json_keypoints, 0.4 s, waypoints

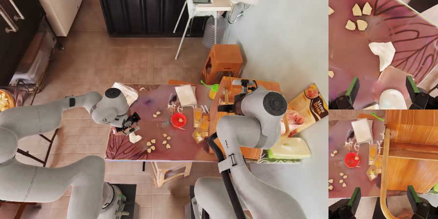R 348 -324 404, 48 0 -87, 1 -100 1, 85. L 378 187 113, -3 -10 -99, -55 83 -6, 86. Camera -106 -15 1124, 52 0 -85, 2 -100 1
{"right": {"points": [289.8, -323.6, 508.7, 347.3, -271.3, 403.3, 348.7, -376.4, 404.2]}, "left": {"points": [381.9, 198.7, 232.8, 349.4, 231.2, 110.1, 407.1, 143.1, 116.8]}}

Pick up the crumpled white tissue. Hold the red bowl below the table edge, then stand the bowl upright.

{"left": {"points": [386.6, 188.5, 204.2, 364.0, 236.6, 84.3, 400.6, 137.5, 84.2]}}
